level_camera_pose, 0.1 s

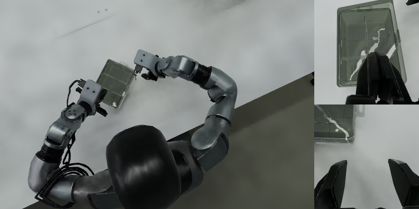R -39 773 229, -51 83 21, 39 1 92, 49. L -182 730 135, 38 70 60, 85 -1 -52, 0. Camera 846, 0 99 12, 100 0 0
R490693307449583521539501592049 L455683284538570560585499448000

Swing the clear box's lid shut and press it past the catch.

R490692308447582522540501592050 L457687284536574557584500446000
